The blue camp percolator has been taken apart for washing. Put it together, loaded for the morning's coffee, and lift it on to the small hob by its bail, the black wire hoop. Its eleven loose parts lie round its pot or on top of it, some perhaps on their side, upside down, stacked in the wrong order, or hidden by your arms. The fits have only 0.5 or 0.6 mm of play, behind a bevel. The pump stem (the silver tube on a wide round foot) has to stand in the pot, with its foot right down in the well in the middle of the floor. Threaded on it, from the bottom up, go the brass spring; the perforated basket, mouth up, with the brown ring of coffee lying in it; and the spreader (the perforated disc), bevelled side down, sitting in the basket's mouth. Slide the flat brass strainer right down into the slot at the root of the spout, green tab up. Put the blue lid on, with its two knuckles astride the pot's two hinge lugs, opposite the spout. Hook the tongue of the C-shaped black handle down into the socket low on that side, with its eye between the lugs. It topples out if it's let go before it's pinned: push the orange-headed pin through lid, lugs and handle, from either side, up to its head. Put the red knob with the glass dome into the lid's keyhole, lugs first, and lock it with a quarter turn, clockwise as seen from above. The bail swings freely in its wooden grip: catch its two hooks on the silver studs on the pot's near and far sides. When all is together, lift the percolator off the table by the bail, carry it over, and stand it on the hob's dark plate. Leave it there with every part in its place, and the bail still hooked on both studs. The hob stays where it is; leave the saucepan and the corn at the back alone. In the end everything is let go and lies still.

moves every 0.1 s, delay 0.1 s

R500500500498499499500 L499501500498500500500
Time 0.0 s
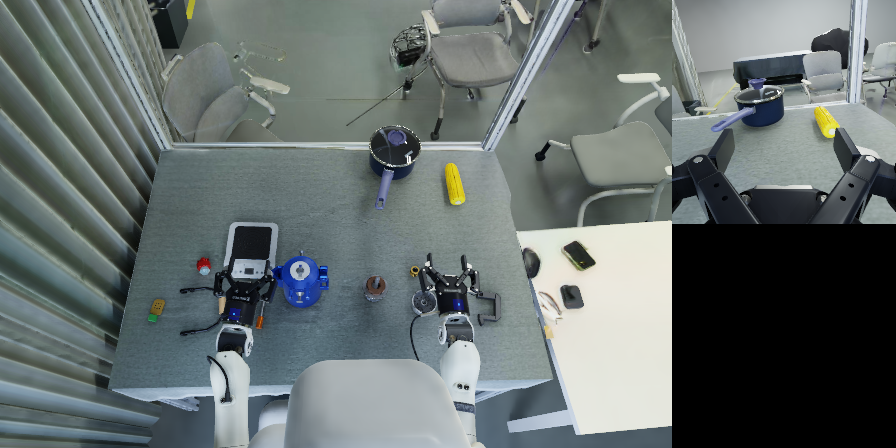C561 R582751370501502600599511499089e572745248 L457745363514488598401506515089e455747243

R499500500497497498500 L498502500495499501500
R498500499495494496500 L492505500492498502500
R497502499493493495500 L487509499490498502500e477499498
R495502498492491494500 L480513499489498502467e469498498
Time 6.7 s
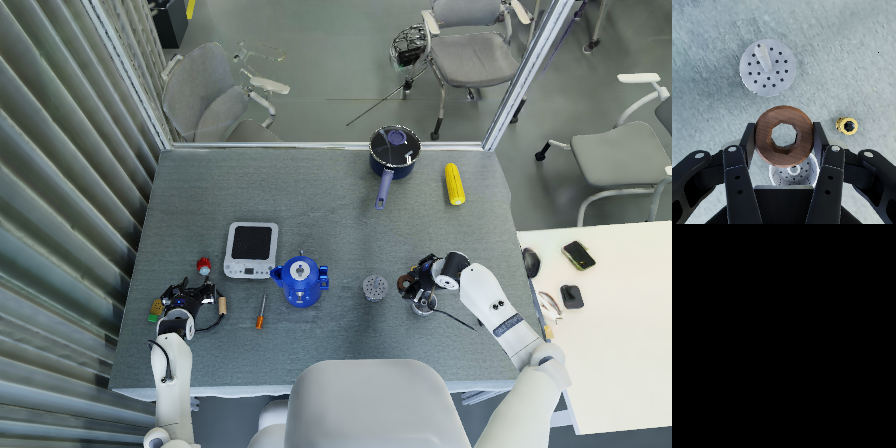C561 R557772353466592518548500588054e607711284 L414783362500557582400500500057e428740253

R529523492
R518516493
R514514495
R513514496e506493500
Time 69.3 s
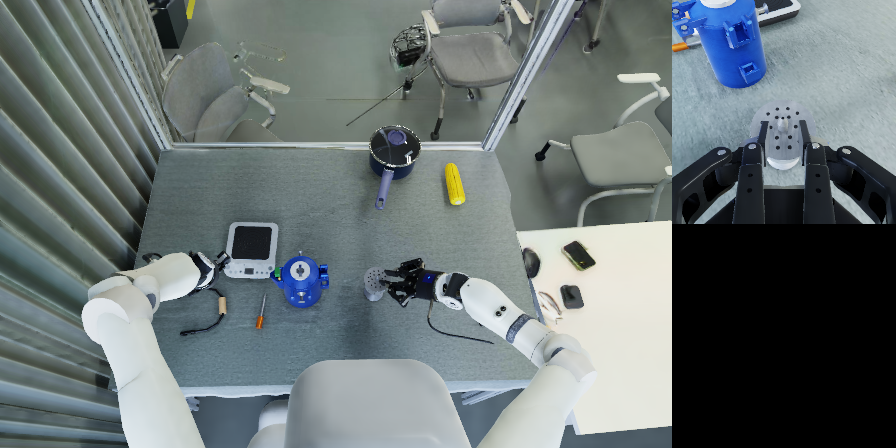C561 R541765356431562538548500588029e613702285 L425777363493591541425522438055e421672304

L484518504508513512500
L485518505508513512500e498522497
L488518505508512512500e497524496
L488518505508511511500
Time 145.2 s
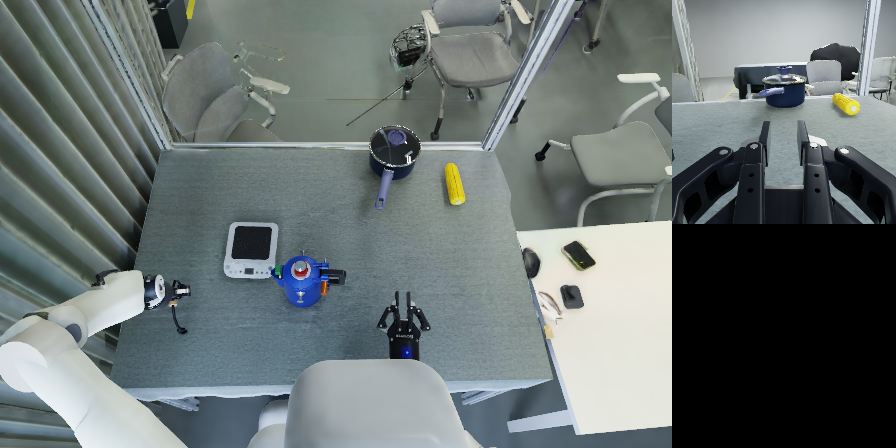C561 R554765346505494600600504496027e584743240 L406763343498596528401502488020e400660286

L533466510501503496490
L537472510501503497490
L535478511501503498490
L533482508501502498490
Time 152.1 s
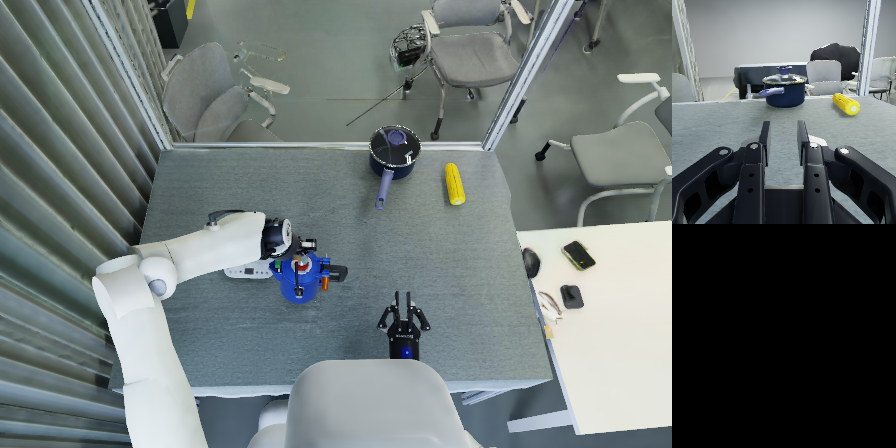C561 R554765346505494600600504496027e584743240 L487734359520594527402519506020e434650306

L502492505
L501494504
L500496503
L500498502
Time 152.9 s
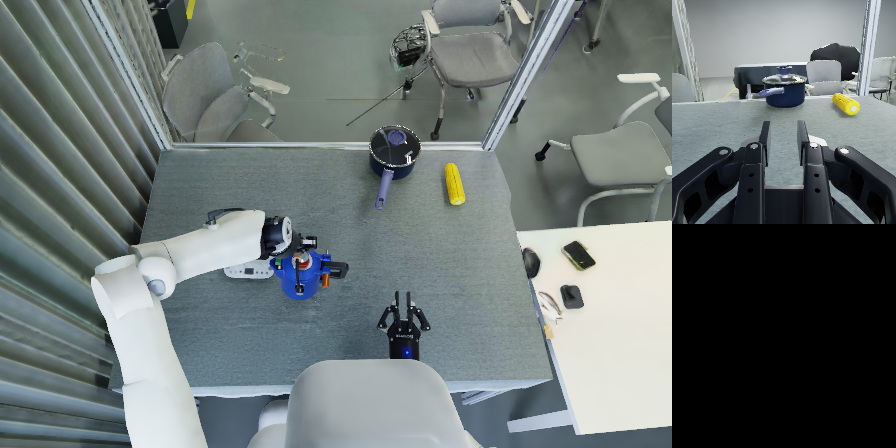C561 R554765346505494600600504496027e584743240 L487732360521594528402520506020e434650306

L496498504500502501490
L492498506500503503490
L491499507500503504490
L490499508500503504490
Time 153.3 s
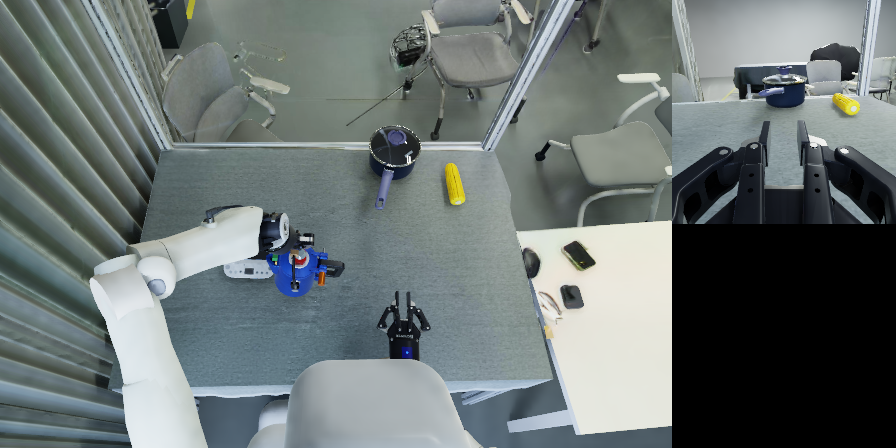C561 R554765346505494600600504496027e584743240 L485731362519594528402517509020e434649306

L489499510500504505490
L486499512500505506490
L484499514501505506490
L481499516501506507490
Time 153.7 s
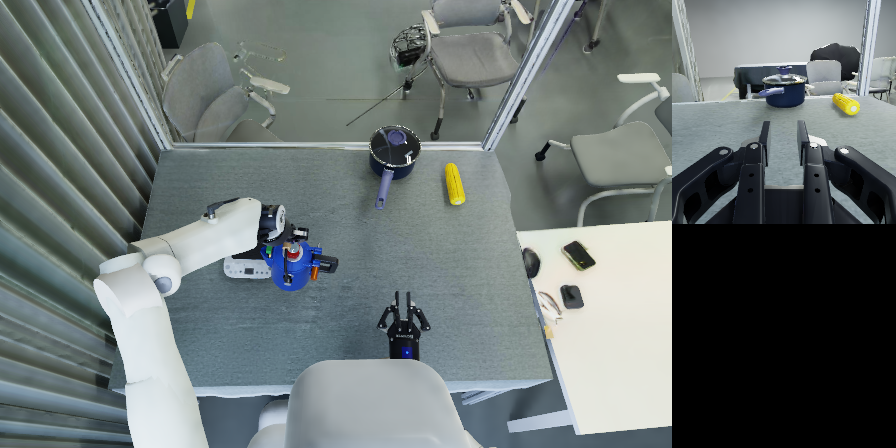C561 R554765346505494600600504496027e584743240 L480730367515595527402510516020e436648307

L480499517501507508490
L478500519502507509490
L476500520502507509490
L475503521502508510490
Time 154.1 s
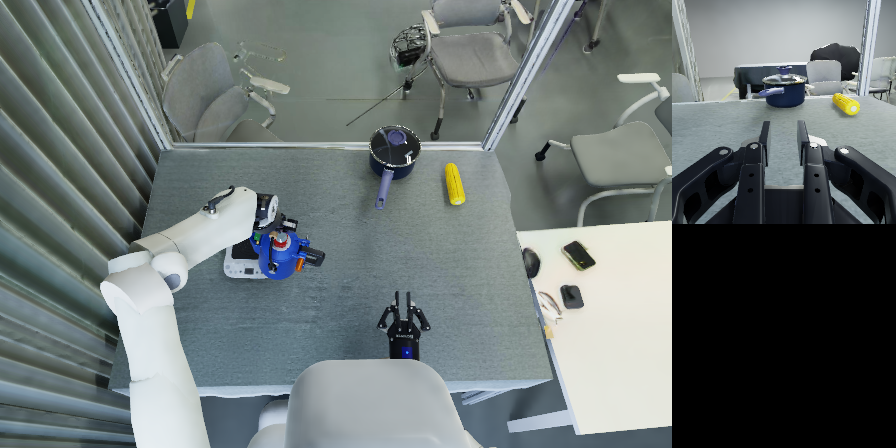C561 R554765346505494600600504496027e584743240 L471729375507595529404499528020e439649307

L474506521502508510490
L475507519502507509490
L476507518502506509490
L478507516502506508490
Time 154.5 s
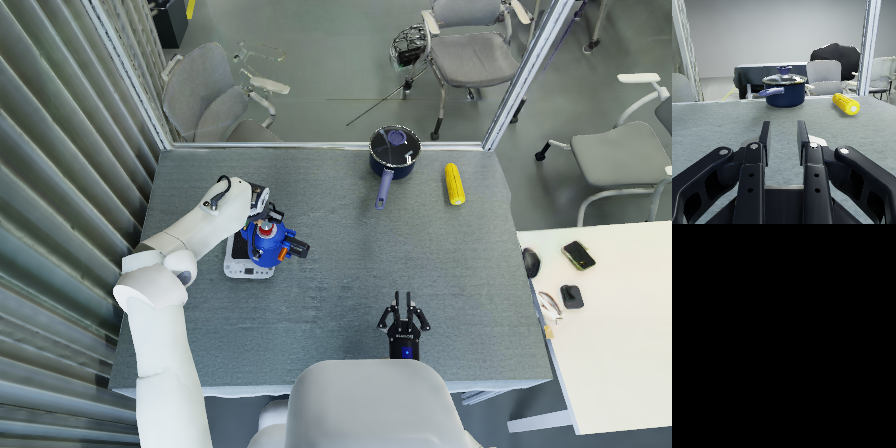C561 R554765346505494600600504496027e584743240 L462730384499595533409486538020e441652309

L480507515502506507490
L481507514502505507490
L484508513502504506490
L486508510502503505490
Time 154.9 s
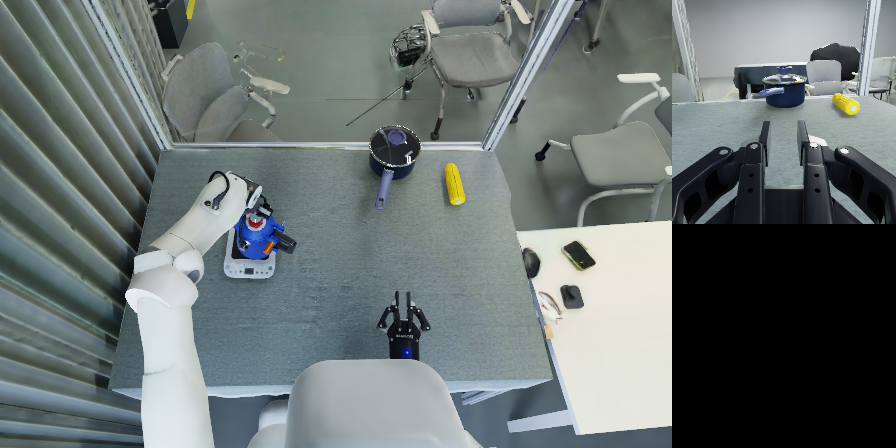C561 R554765346505494600600504496027e584743240 L455732390494593536414477546020e443656310

L487507509502503505490
L489505507501502504490
L490505507501502503490
L493507504
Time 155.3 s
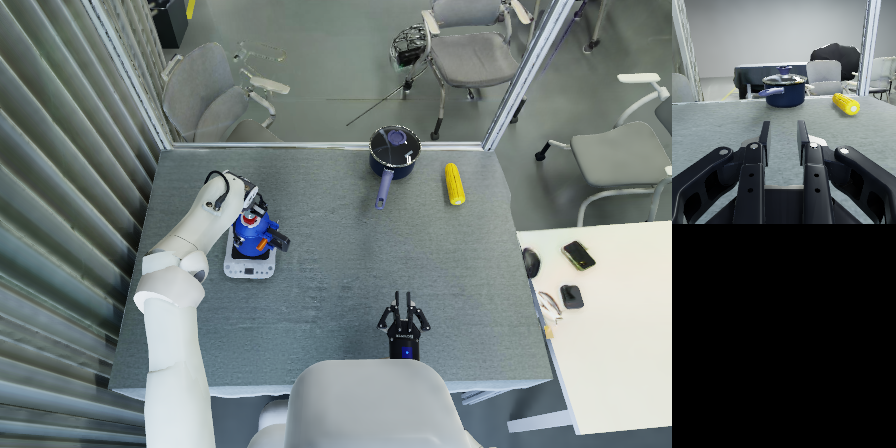C561 R554765346505494600600504496027e584743240 L451733393492592538417473549020e444659311

L496509501
L498510499
L497509500
L495508501
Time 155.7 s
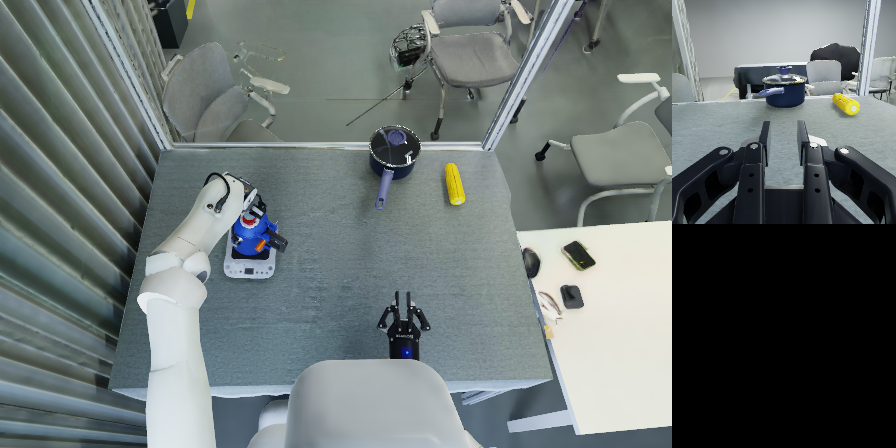C561 R554765346505494600600504496027e584743240 L451736393492592539417472549020e444662312

L493507502
L494505502
L494505502
L493505503
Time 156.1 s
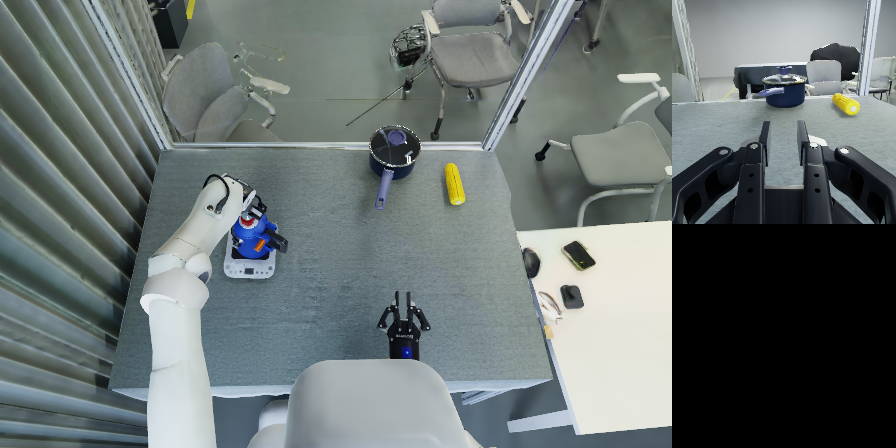C561 R554765346505494600600504496027e584743240 L450738394492592539417472549020e444664312

L494505502
L495505501
L494506501
L495505501
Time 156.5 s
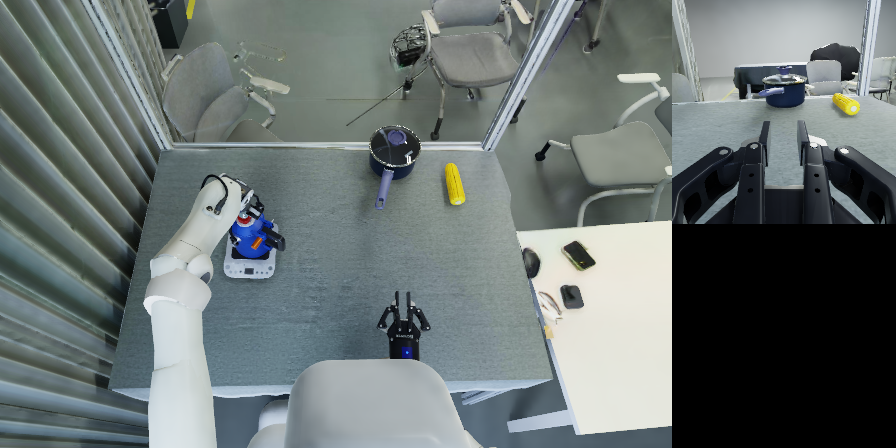C561 R554765346505494600600504496027e584743240 L448738395492592539417472549020e445665312

L497505499
L498505498
L498505498
L498505498
L498505497
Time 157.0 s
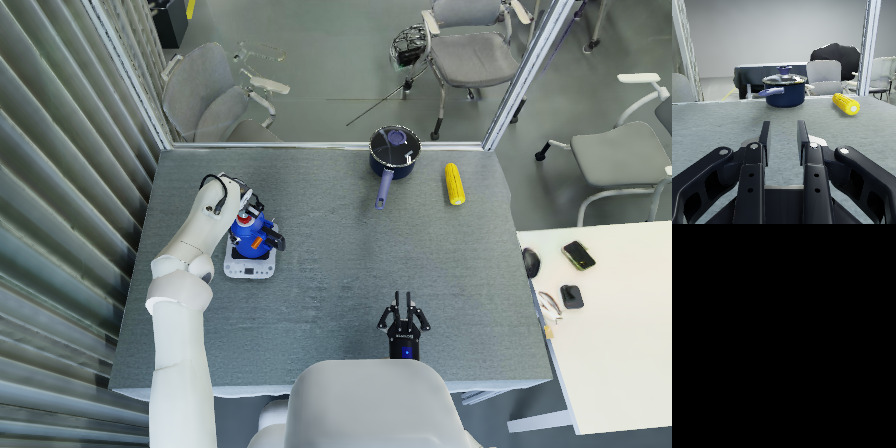C561 R554765346505494600600504496027e584743240 L448739396492591540417472549020e445666312

L498504497
L499504497
L499503498
L499503498
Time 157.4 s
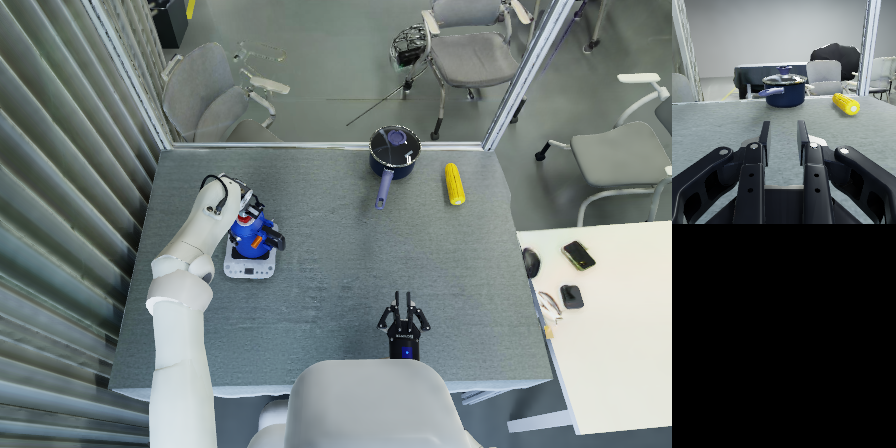C561 R554765346505494600600504496027e584743240 L447739395491592539417471549020e445666312

L500502498
L500502498
L499502499
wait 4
L506501499499501499490
L513501499498502498490
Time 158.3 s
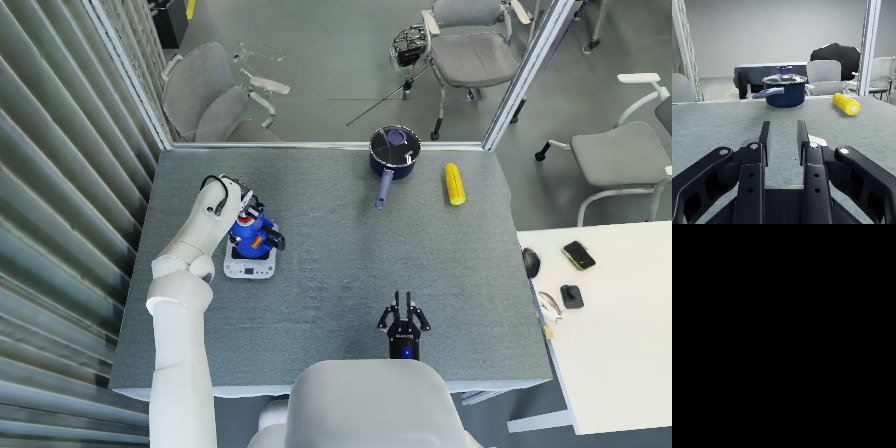C561 R554765346505494600600504496027e584743240 L447740395491592538417472549020e445666312

L523504493496502495490
L529507488496501492490
L529512486495500490490
L524511490496500491490
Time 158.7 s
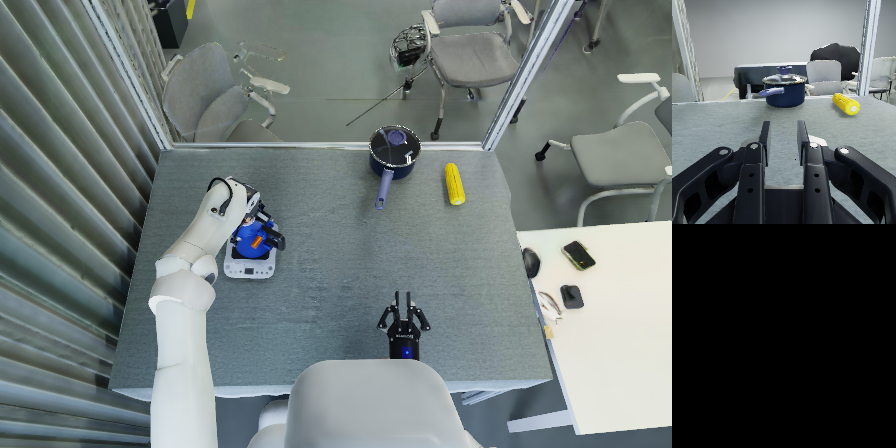C561 R554765346505494600600504496027e584743240 L457743390501595532416483551020e446667312

L519512491497500493490
L516511493497500494490
L513510495498500494490
L510509496499500495490
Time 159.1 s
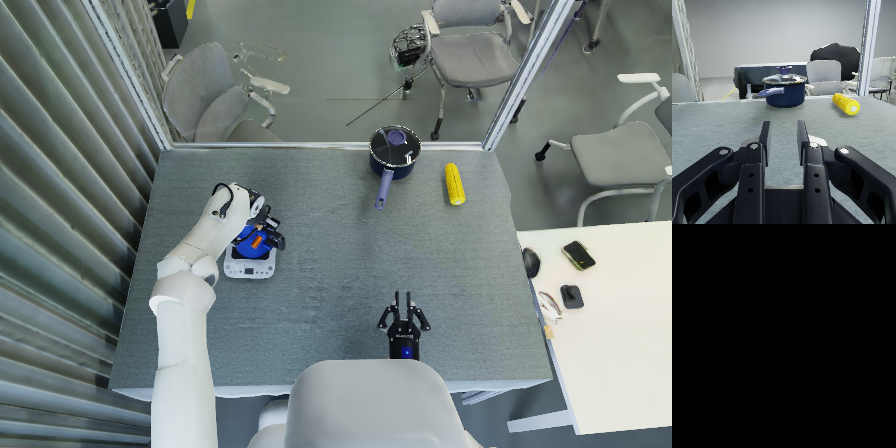C561 R554765346505494600600504496027e584743240 L463748387509596527415493552020e446669313

L509507497499500496490
L507506498499500497490
L505503500
L506502500500501498490
